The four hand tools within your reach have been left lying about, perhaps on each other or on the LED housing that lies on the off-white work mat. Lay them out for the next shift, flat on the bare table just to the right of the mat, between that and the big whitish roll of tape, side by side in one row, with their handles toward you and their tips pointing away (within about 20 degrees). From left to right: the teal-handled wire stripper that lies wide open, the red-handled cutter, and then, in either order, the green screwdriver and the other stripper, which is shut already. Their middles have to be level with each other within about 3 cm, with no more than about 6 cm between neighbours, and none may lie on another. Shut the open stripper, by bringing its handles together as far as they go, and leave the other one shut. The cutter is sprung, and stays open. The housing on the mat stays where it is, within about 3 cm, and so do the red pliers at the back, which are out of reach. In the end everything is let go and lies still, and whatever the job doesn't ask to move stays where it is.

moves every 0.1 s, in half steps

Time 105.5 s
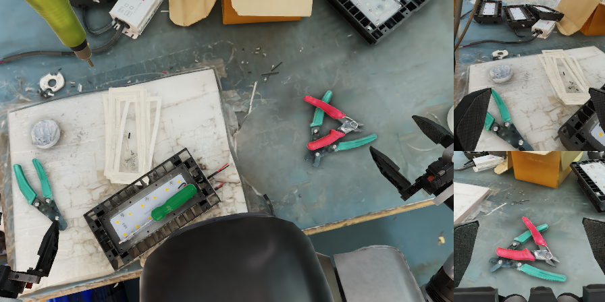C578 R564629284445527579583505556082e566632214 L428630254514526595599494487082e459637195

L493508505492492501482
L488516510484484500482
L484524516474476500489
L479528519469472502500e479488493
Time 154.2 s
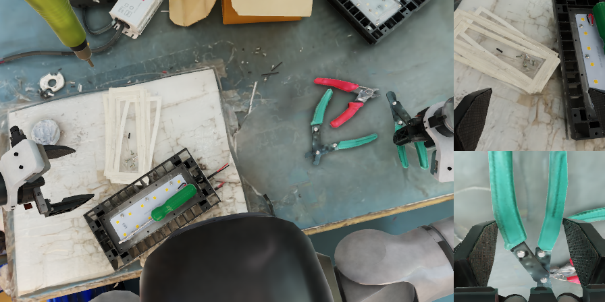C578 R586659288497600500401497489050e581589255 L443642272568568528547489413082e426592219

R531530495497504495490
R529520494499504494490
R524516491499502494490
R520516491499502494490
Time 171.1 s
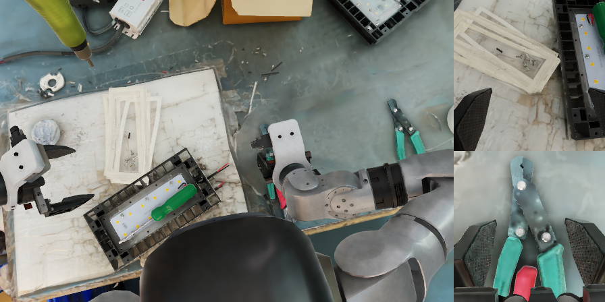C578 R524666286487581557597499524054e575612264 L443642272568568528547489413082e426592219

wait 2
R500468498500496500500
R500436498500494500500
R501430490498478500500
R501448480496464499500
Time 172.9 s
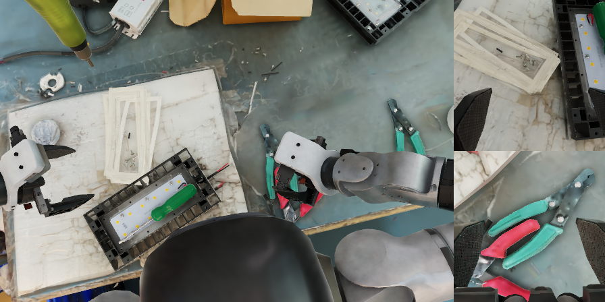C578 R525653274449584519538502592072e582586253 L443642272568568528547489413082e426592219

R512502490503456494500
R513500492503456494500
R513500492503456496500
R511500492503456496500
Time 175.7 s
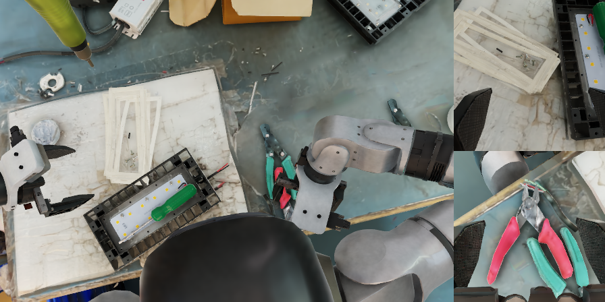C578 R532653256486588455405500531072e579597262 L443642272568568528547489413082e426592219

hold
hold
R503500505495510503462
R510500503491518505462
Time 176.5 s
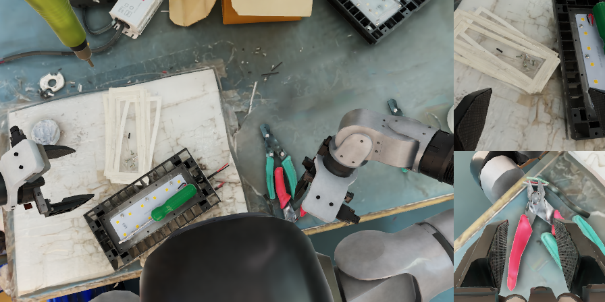C578 R536654257471582450414501551035e581594257 L443642272568568528547489413082e426592219

R517502509482538513500
R515504508484538514500
R515510508488534512500
R513514510490532513500
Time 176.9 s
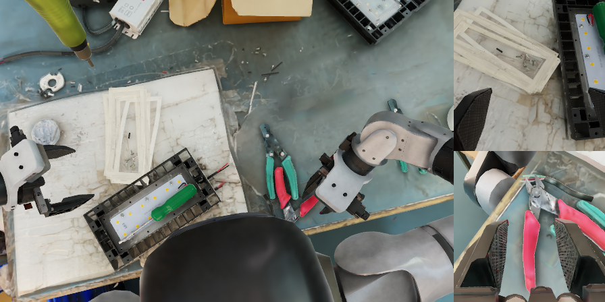C578 R539656258455574450426501568035e582594255 L443642272568568528547489413082e426592219

R511528510493526509500
R507538507493520509500
R505542505497512506500
R508542503500506500500
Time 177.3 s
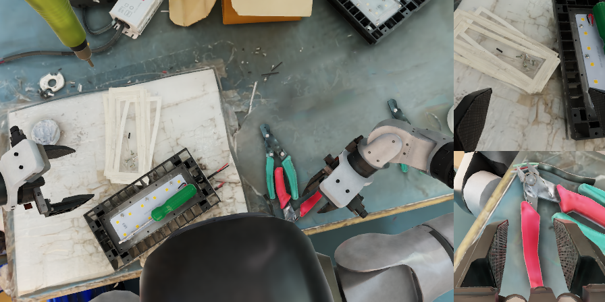C578 R539662259446570453434500575035e582599256 L443642272568568528547489413082e426592219

R508534503
R506526501
R506514501
R506506499
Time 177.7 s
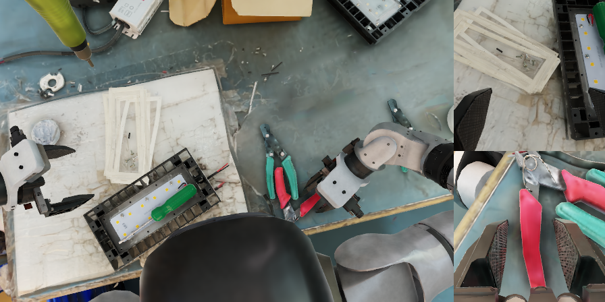C578 R540666259447570453434500575035e582602256 L443642272568568528547489413082e426592219

R504502499
R502502498
R502502498498502500466
R504502499498502500466
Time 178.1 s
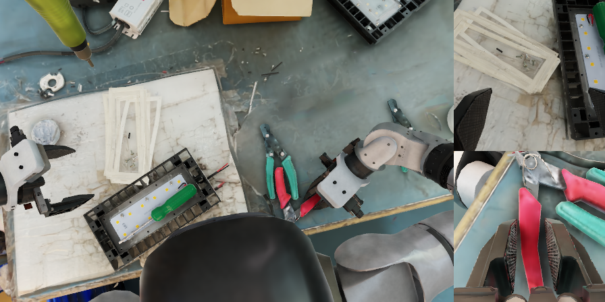C578 R540666259446570453434500575019e582602256 L443642272568568528547489413082e426592219

R502502498498502500480
R502500498500502500484
R502500498498502500484
R502502498498500498484
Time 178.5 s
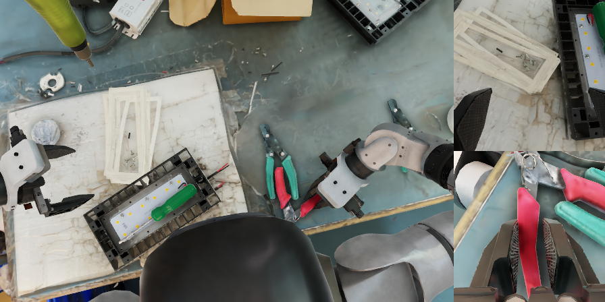C578 R540666259446570454435499576017e582602256 L443642272568568528547489413082e426592219

R502492498
R502484498
R500468500
R495454503
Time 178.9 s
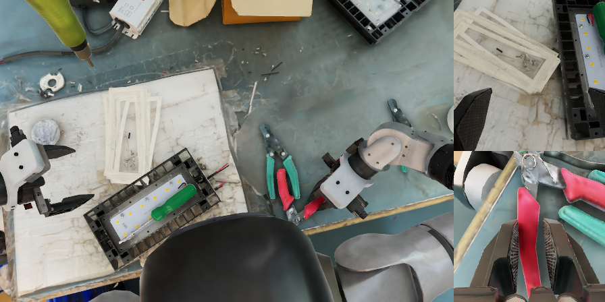C578 R541664258448571452434503576017e582599255 L443642272568568528547489413082e426592219

R493440505
R491432505
R489452504503500505490
R487476504503500507490
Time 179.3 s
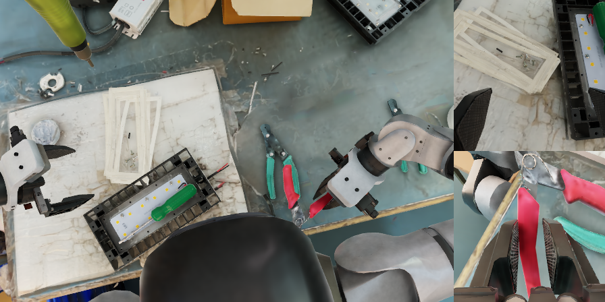C578 R541655258448571453435502576017e583592253 L443642272568568528547489413082e426592219

R491492505
R495494507
R495494507
R495494507
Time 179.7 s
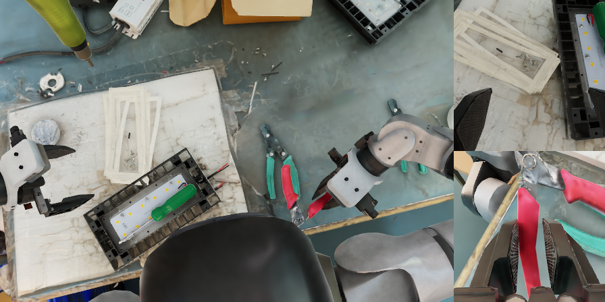C578 R541655259447570453435502576017e583592253 L443642272568568528547489413082e426592219

R495496505
R497496504
hold
hold
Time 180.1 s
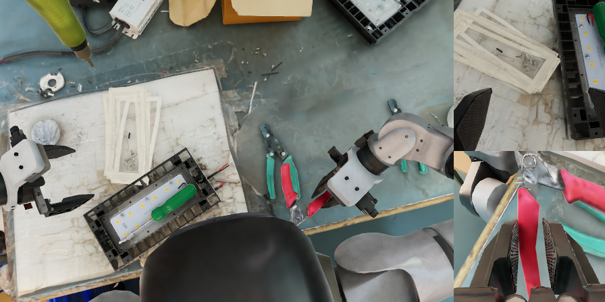C578 R540654259446570453435500576017e583592253 L443642272568568528547489413082e426592219

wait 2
R499500504498512500490
R501500506498524500490
R501502510498538500490
R501502510496544499490
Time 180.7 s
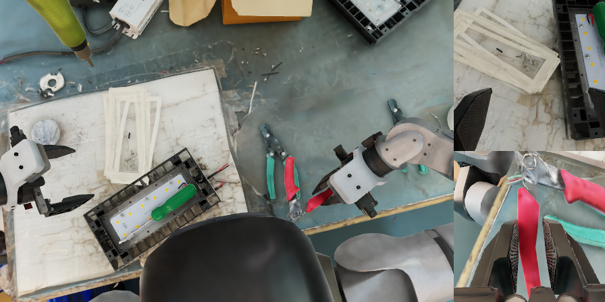C578 R540654261440570462447500585017e583589252 L443642272568568528547489413082e426592219

R500502512496546501490
R500502512496548501490
R502502512496548501490
R502502512496548501490
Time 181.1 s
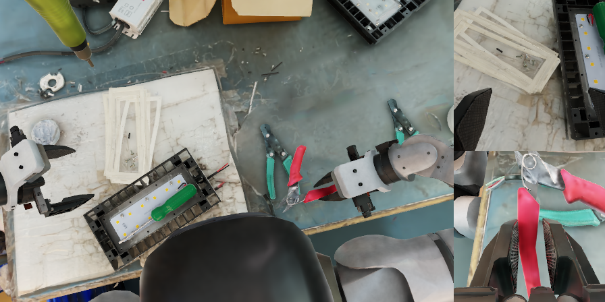C578 R540653263431569480473501596017e583586249 L443642272568568528547489413082e426592219

R502502512496548501490
R502504510496548501490
R502504510496548501490
R505504509496548501490
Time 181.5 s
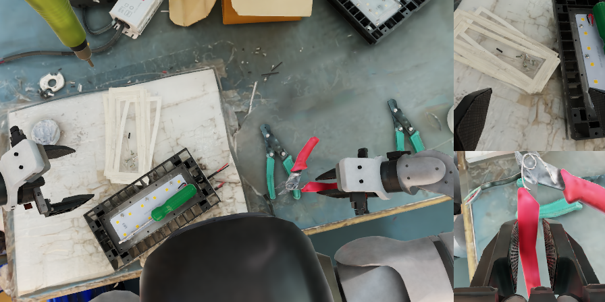C578 R540653266427568500501501600017e582583248 L443642272568568528547489413082e426592219

R507504509496548501490
R507504509495548503490
R505502509495548503490
R505504509495548503490
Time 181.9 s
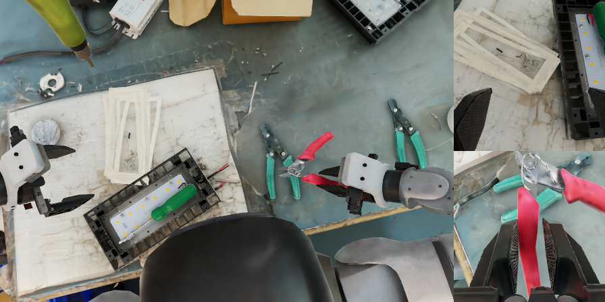C578 R541653269429567521530502595017e582581247 L443642272568568528547489413082e426592219

R505504507496548501490
R505504505495548503490
R505502505495548503490
R505504505495548503490
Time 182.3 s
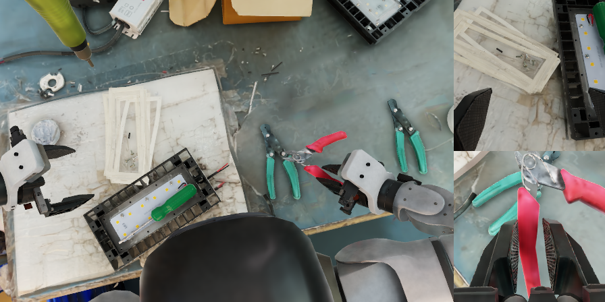C578 R542653272436566541556503583017e582580246 L443642272568568528547489413082e426592219

R505504505498548502490
R503504505497546504490
R502504502495546503490
R504504503495546503490
